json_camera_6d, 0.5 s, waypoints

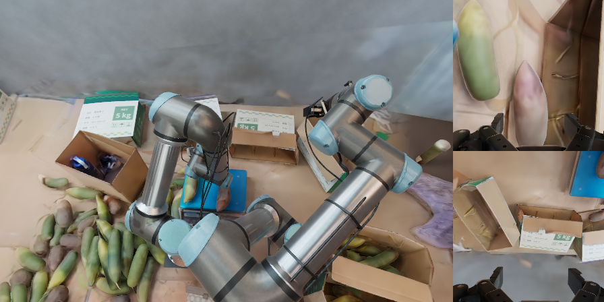R 323 -122 819, 2 1 100, -100 -1 2, 88. L -134 -3 1382, -12 6 99, -23 -97 4, 84. Camera 1272, -1 -51 -86
{"right": {"position": [0.323, -0.122, 0.819], "rotation": [-0.015, 1.000, -0.010, -1.000, -0.015, 0.019], "gripper": 0.088}, "left": {"position": [-0.134, -0.003, 1.382], "rotation": [-0.967, 0.219, -0.130, -0.226, -0.974, 0.036], "gripper": 0.084}}

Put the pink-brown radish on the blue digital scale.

{"right": {"position": [0.323, -0.122, 0.819], "rotation": [-0.015, 1.000, -0.010, -1.000, -0.015, 0.019], "gripper": 0.088}, "left": {"position": [-0.141, 0.003, 1.444], "rotation": [-0.966, 0.225, -0.131, -0.231, -0.972, 0.034], "gripper": 0.084}}
